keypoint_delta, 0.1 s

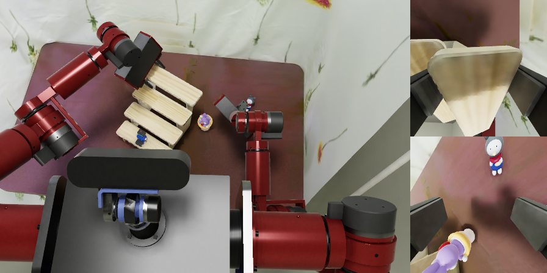R 90 1155 595, -1 84 54, 70 39 -60, 78. L -164 1055 681, 30 94 15, 51 -29 81, 64. Camera 1229, 0 92 40, 100 0 0

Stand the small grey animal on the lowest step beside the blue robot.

R512496533524525484545486492 L500500500497502495503498505
